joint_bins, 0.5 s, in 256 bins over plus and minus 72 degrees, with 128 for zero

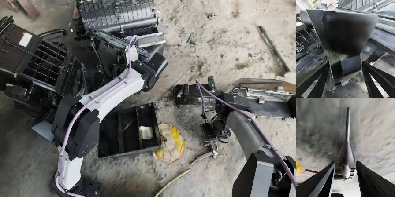R joints 5 119 79 -59 3 -18, 338 -231 20, -14 -6 -99, 39 -92 0, 46. L joints -22 126 104 -55 -67 -48, 480 225 181, 42 82 -38, 70 -56 -44, 73. Camera 144 2 743, 38 10 -92, 28 -96 1

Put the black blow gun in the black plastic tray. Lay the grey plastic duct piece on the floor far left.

128 128 128 128 128 128 132 128 128 128 128 128 128 205
